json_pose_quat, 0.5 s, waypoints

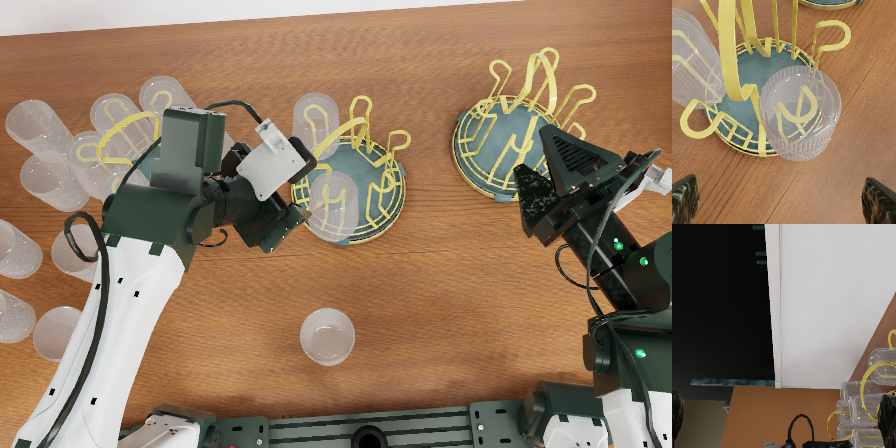R 283 -197 338, 90 43 1, 1 0 -100, 93. L 303 93 230, 36 -53 -77, -84 -55 -1, 79. Camera 15 32 903, 34 0 -94, -6 -100 -2
{"right": {"position": [0.283, -0.197, 0.338], "rotation": [0.599, -0.596, 0.374, -0.381], "gripper": 0.093}, "left": {"position": [0.303, 0.093, 0.230], "rotation": [0.159, 0.826, -0.447, 0.304], "gripper": 0.079}}

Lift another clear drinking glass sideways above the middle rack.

{"left": {"position": [0.121, 0.093, 0.155], "rotation": [0.139, 0.849, -0.434, 0.266], "gripper": 0.078}}
